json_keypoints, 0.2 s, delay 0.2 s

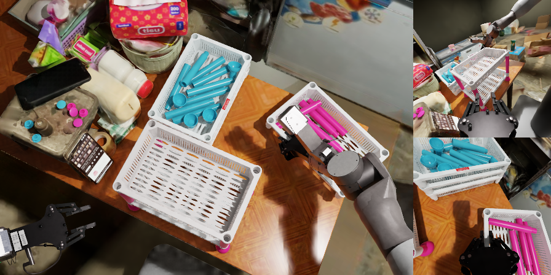R 564 -18 72, 37 55 -75, 90 -40 15, 12. L 174 281 228, 71 -65 -25, -70 -69 -18, 28. Camera 172 17 1018, 30 14 -94, 43 -90 0
{"right": {"points": [519.8, -84.5, 162.2, 549.7, -11.9, 70.0, 578.3, -24.5, 74.8]}, "left": {"points": [88.0, 359.6, 258.2, 157.0, 264.6, 223.6, 190.4, 297.7, 232.4]}}

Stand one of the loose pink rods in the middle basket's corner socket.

{"right": {"points": [493.2, -69.3, 165.6, 546.8, -11.7, 74.4, 561.9, -24.4, 77.5]}, "left": {"points": [88.0, 359.3, 258.4, 157.2, 264.6, 223.7, 190.3, 297.4, 232.5]}}
